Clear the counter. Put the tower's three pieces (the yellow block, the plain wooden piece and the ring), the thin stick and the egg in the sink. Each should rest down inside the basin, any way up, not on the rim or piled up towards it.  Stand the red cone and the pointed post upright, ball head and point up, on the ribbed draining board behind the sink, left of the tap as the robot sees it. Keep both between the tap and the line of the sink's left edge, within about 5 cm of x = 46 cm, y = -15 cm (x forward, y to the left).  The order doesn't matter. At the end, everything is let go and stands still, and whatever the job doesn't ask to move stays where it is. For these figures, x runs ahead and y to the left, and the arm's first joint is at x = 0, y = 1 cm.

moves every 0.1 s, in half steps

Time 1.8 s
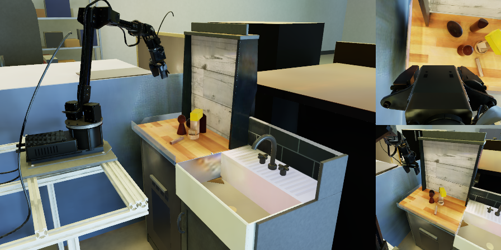C520 R474553546523596513443502582056

R516508487498492504495
R539518475496484505495
R554528463495482508500
R570528453497482509500
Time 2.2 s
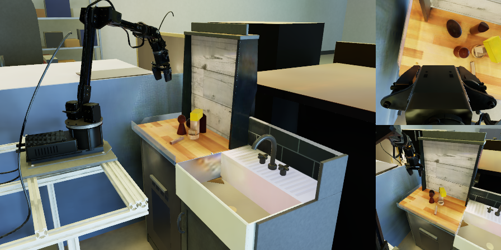C520 R478556541517598513430503571052

R552518466497494507500
R552518466496494505500
R556528462493480507500
R545522471496492505500
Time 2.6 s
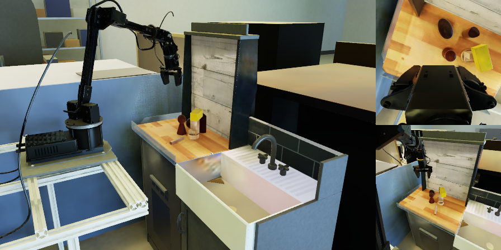C520 R487559535513598512422502562052

R550524468496494505500
R556528462494482509500
R544522469494492506500
R551524465494494506500
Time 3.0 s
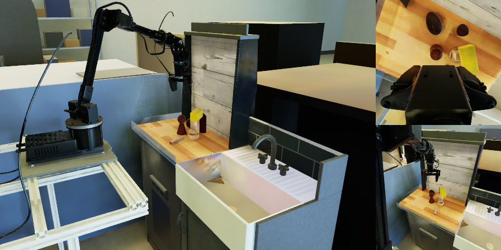C520 R494564529507599509415501553052

R556528462493480507500
R543522470496490505500
R542526469496496505500
R541526471495488503500
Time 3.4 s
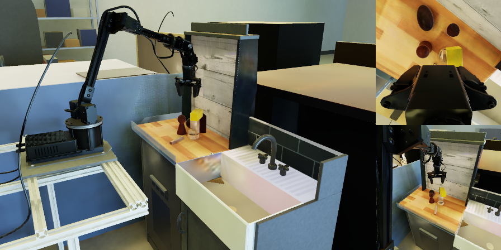C520 R500568525504600506409501542052

R539528472493490504500
R533530474493492504500
R529526482497492502500
R522526483497494502500
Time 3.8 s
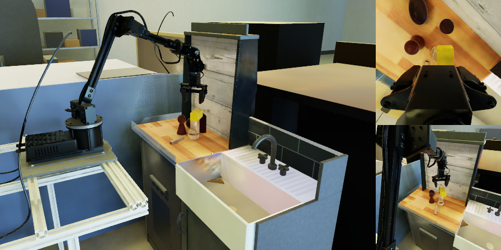C520 R504572521500600503406499535052

R519516488
R516516492498500501500
R515516493
R513518491500498500500
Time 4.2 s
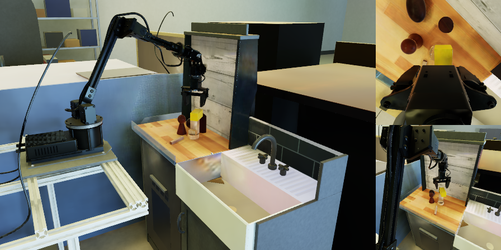C520 R505575521499600501406498533052

R512518492
R512520492499498498500
R512516492
R513510494
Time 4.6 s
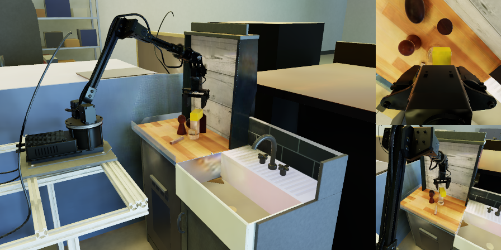C520 R506576521500600502405499532052

R510508494
R510506494
R511506495
R510506494
R508504495
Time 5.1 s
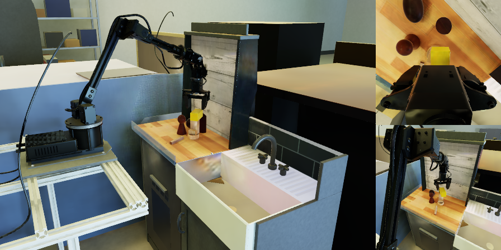C520 R506577520499600502405499532052

R505502497
hold
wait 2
R500510500
R500520500498498501500
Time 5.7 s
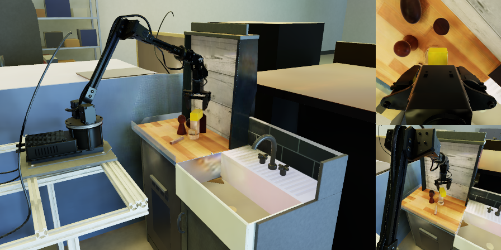C520 R507578520500600502405499532052

R498524501
R497524502
R497518502
R496512500
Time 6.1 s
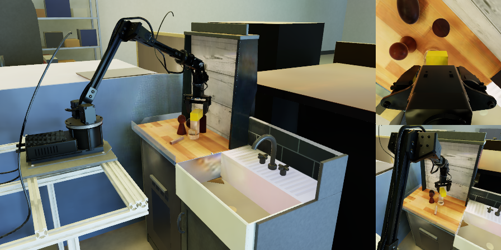C520 R507582521500600502405499532052

R496512500
R497514502
R496518500
R494516502
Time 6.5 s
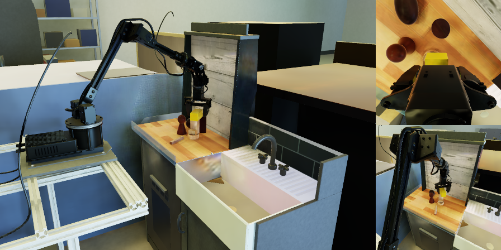C520 R507584521500600502405499532052

R496508500500498500460
R496504500501498502460
R494502499499500503463
R496502500498500501472
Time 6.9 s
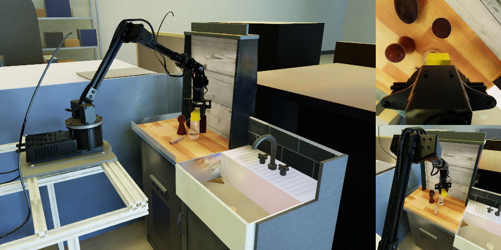C520 R507585521500600502405499531029

R496500500500500500472
R496500500500500500472
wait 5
R500480500
R502460496
R513464472500506500490
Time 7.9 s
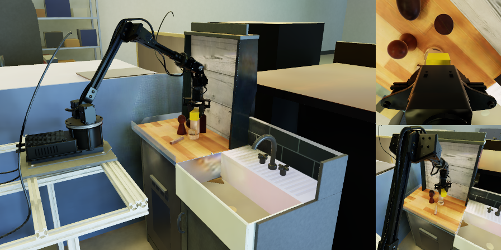C520 R506584520498600501405498531029

R524472449501514497490
R531492433501520497490
R532508425502524499490
R530518428502524499490
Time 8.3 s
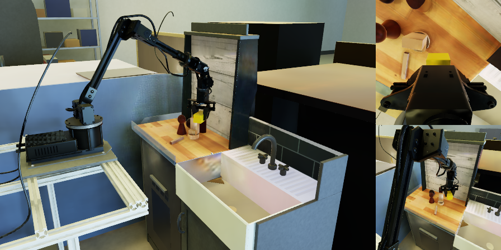C520 R510584508498600501410498543029

R528520432501522497490
R525526432501522497490
R523528433502524499490
R522532431500524500490
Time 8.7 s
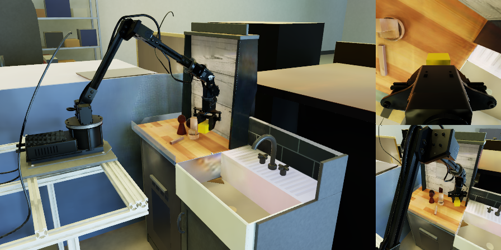C520 R515588496500600502416499554029

R524532430500524500490
R519538430500524500490
R519538430500524500490
R521538432500524500490
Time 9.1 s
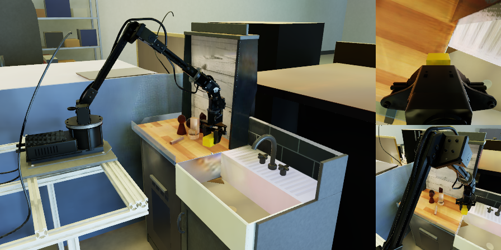C520 R518596484500600501424499565029

R521538432500524500490
R519540433500524500490
R519542433500524500490
R522542434500524500490
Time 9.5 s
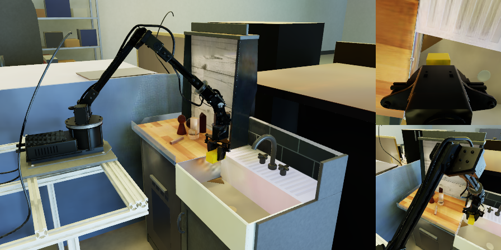C520 R520604472499600501435498576029

R523542435500526500490
R525542436501524497490
R525544439501522497490
R521546444499522498490
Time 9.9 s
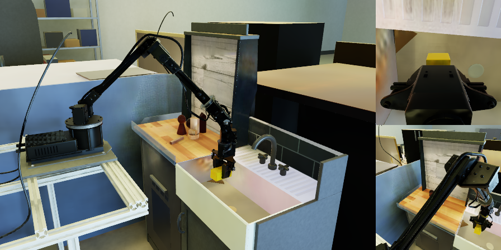C520 R524613461499600501446498584029

R519540452499520498490
R515532464502516499490
R513528475501510497490
R510526482499508498490
